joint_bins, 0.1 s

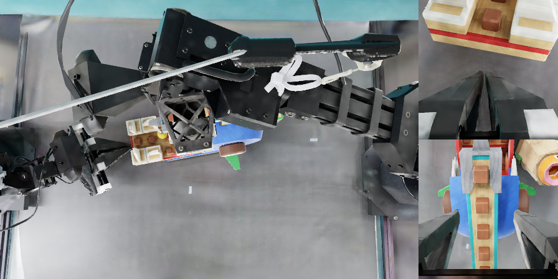R joints -11 31 -52 1 111 -21, 90 6 277, 0 0 -100, 98 18 0, 47. L joints -12 16 75 -36 -75 -1, 48 170 31, 36 -79 -49, -91 -42 2, 0. Camera -13 -23 721, 12 0 -99, 2 -100 0

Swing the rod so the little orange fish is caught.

128 128 129 128 127 128 184 128 131 127 129 126 126 0
